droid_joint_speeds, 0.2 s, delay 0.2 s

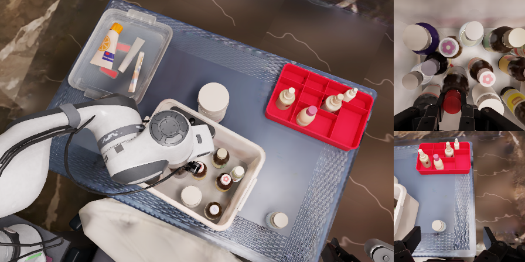R joints -5 -63 -7 -161 -1 126 -9, 351 -409 395, 48 1 -88, -2 -100 -2, 88. L joints -21 7 -20 -129 3 135 -37, 405 7 164, -1 0 -100, -11 -99 0, 25. Camera 276 -107 1113, 24 10 -97, 40 -92 0

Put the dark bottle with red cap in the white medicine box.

[0.00, 0.00, 0.00, 0.00, 0.00, 0.00, 0.00, 0.00, -0.04, 0.18, 0.00, 0.24, 0.07, -0.08, -0.06, 1.00]
